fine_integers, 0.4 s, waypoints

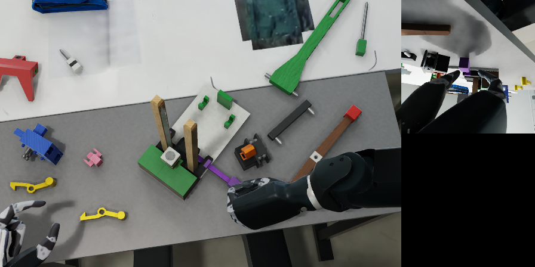R 342 -62 40, 59 41 -70, -65 76 -10, 33, tips 20 91 173, 21 142 190, 2 93 123, -16 98 125, -34 101 121. L 319 250 155, 46 -88 -9, 77 35 53, 34, tips 12 89 170, 14 143 182, 20 94 118, 37 92 111, 53 94 119. Camera 182 26 1018, 27 -3 -96, -11 -99 0
34174,-6159,3986,-8621,21963,2262,3262,1963,9103,17314,2137,14230,19038,174,9286,12292,-1623,9836,12466,-3424,10080,12094,31868,24971,15469,12327,11335,-3944,3442,1183,8892,16977,1377,14326,18159,1998,9376,11779,3697,9204,11057,5312,9385,11857

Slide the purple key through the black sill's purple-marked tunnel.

31565,-6048,4041,-7425,22040,3079,3722,1958,9159,17293,2135,14213,19036,174,9286,12292,-1621,9838,12452,-3424,10080,12094,31868,24970,15468,12321,11344,-3945,3782,1178,8961,16958,1377,14307,18156,1998,9376,11779,3697,9204,11056,5312,9385,11856
